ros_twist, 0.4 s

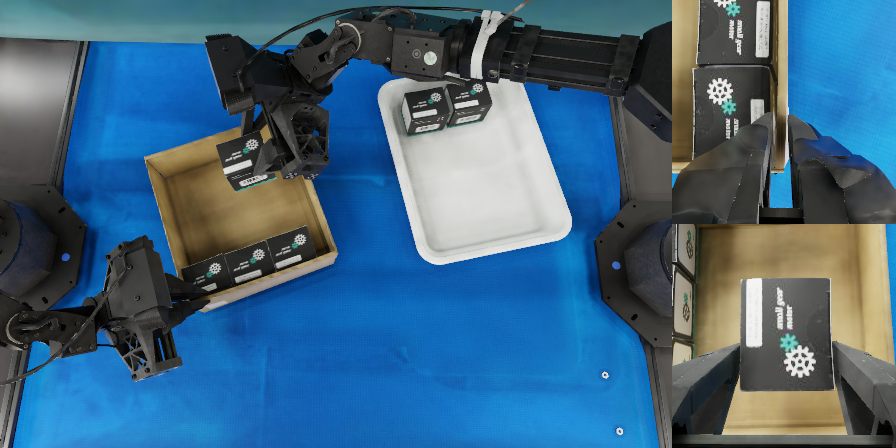R 119 108 133, -24 58 -78, 94 35 -3, 47. L -62 174 78, 24 -61 -76, -94 -35 -2, 6. Camera -137 -4 687, 28 1 -96, 3 -100 -1

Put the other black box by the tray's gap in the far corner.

right_twist: {linear: {x: -0.026, y: 0.103, z: -0.006}, angular: {x: 0.01, y: 0.00, z: 0.04}}
right_gripper: {position: 0.043}
left_twist: {linear: {x: 0.000, y: 0.000, z: 0.000}, angular: {x: 0.00, y: 0.00, z: 0.00}}
left_gripper: {position: 0.002}
